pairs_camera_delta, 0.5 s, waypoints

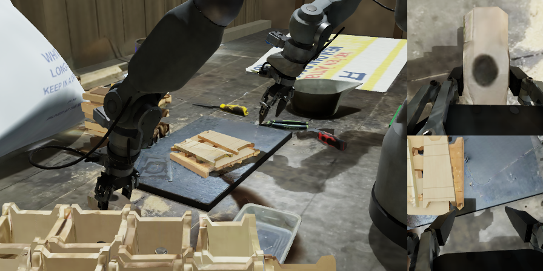R 192 -51 1237, -24 78 57, 70 -27 66, 79. L -208 171 968, -25 78 57, 68 -28 68, 52. Camera 551, 0 -92 -38

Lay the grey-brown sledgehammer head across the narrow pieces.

R: position x=+0 y=+0 z=+0 rotation rx=+0.1 ry=+0.1 rz=+0.0 grip=+1 | L: position x=+26 y=-54 z=+14 rotation rx=+0.0 ry=+10.4 rz=+4.7 grip=-41
